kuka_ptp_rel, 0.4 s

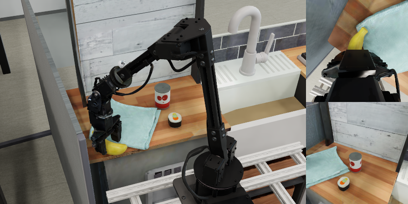R joints 42 13 33 1 44 3, 208 183 24, -1 -1 -100, 61 -79 0, 43. Camera -477 285 710, 74 -23 -63, -30 -95 -1

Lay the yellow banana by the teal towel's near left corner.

PTP_REL {A1 -3.43, A2 -12.71, A3 0.81, A4 -0.54, A5 12.27, A6 -3.59}
GRIP(49.6)
